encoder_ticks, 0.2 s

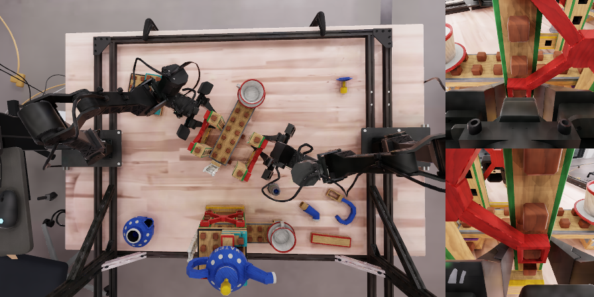R joints 12 101 29 46 37 16, 18 -57 84, 43 83 -36, 89 -46 1, 31. L joints 33 106 38 27 52 -144, 85 74 67, -41 -81 -41, -89 46 -2, 31. Camera -2 8 850, 0 5 -100, 0 -100 -5
2187,3201,2380,2568,2465,2226,31,2420,3258,2476,2355,2642,409,31

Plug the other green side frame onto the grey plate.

2172,3250,2382,2629,2451,2221,17,2420,3258,2476,2355,2642,409,0
